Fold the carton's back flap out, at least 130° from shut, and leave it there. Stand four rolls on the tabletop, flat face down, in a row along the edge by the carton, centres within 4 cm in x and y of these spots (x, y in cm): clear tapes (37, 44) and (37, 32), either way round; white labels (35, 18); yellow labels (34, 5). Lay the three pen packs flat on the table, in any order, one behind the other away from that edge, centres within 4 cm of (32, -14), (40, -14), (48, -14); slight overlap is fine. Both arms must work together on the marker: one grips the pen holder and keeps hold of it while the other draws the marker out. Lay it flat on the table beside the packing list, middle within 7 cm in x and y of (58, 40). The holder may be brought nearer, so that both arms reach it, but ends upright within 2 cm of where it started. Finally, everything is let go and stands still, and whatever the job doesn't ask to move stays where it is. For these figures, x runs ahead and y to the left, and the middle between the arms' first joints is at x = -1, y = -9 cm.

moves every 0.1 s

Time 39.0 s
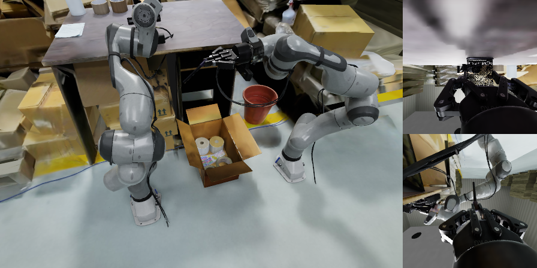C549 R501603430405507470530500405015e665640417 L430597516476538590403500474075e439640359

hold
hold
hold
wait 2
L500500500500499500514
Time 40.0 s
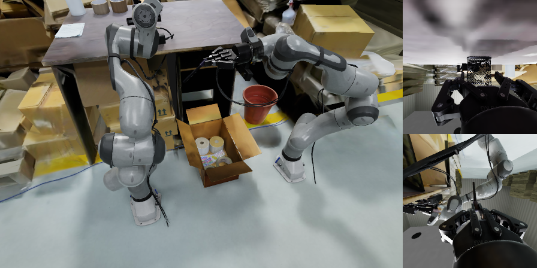C549 R500603430405507470530500405015e665640417 L431596513476537590404500474088e439640357

L516494446500502500500
L521495438501507500500
L523496437501511500500
L524498437502514500491
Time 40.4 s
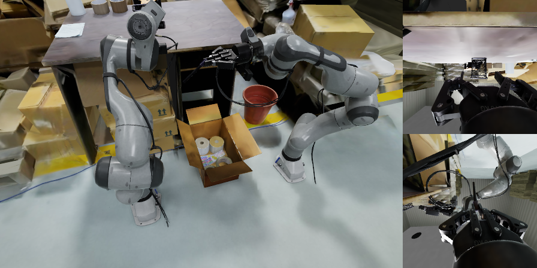C549 R500603430405507470530500405015e665640417 L441592484486535593401500485086e437650336

L525497436502514500491
L527498435502516500489
L526498435502517500495
L525504438504524498487
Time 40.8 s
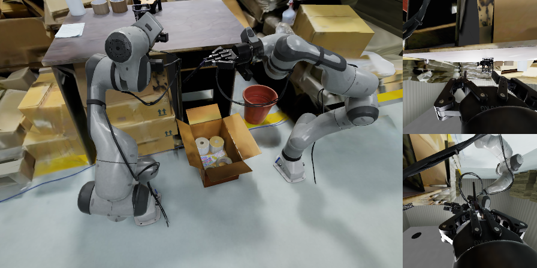C549 R500603430405507470530500405015e665640417 L453590456511532594401500511073e424660319

L525511440505530497492
L519518451506535495484
L516519460507536495491
L513521471507536494485
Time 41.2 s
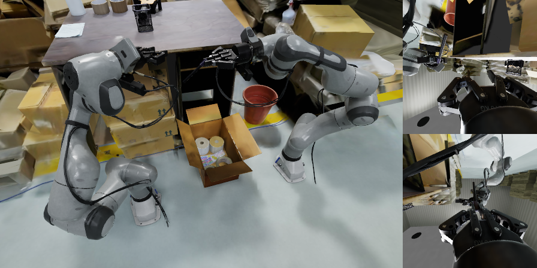C549 R500603430405507470530500405015e665640417 L461596436558522578419504559055e393672313

L512522473507536494491
L511522474507536494486
L513522473507536494492
L534521484505527495491
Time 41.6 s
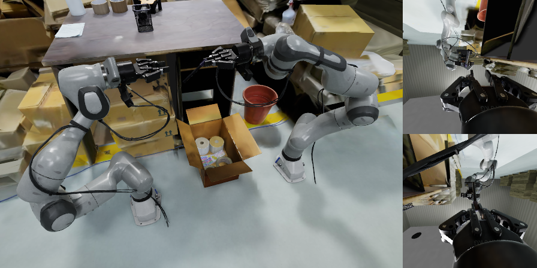C549 R500603430405507470530500405015e665640417 L468605425592510539461502592039e361679327

L553520495503518496500
L558513507502505498500
L548506511
L531501507
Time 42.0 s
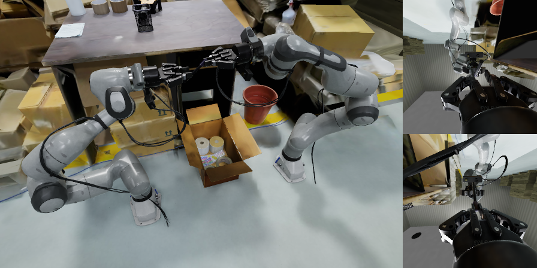C549 R500603430405507470530500405015e665640417 L489611427595507530470500595036e356670340

L522500506
L508498503500501500492
L502499501500501500492
L498499500500500500466
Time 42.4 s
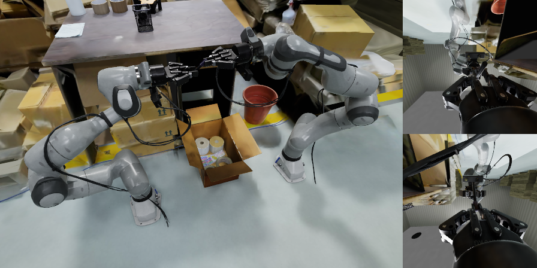C549 R500603430405507470530500405015e665640417 L493611428595508529471500596027e358666343

L499501500500499500472
L499501500500499500475
L499501500500499500484
L499500500500500499490
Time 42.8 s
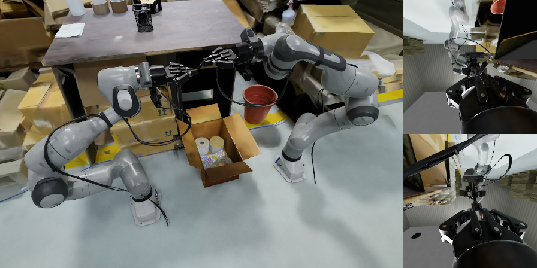C549 R500603430405507470530500405015e665640417 L493611428595508530470500595010e358666343

L499500500500500499490
L499500500500500500490
hold
hold
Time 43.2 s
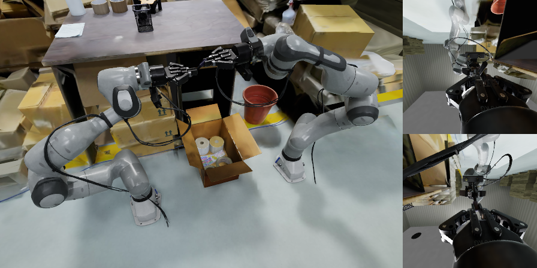C549 R500603430405507470530500405015e665640417 L493611428595507530470500595010e358666343

hold
hold
R500500500500501500525
R500500500500501500525 L500500500
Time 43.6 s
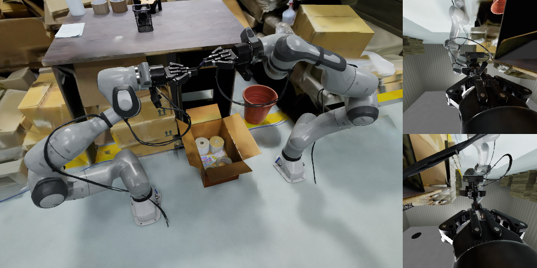C549 R500603430405507470530500405019e665640417 L493611428595507530470500595010e358666343

R500500500499500500530
R500502500500500500522
R509502504500500500513 L491496497
R519501506500500500505 L481491495
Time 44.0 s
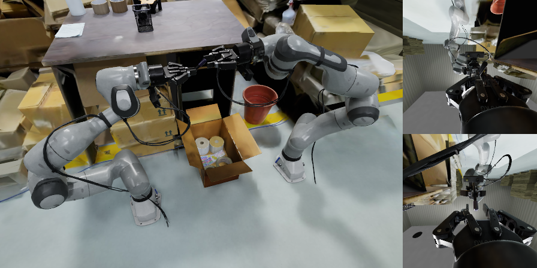C549 R503603431405507471530500404045e667641416 L491610427595507530470500595010e359668340

R539501511 L461483499498491501490
R551503514 L449478507496482503490
R557511516501499495500 L447477519494471506490
R555518516503498491500 L451477527493466507490
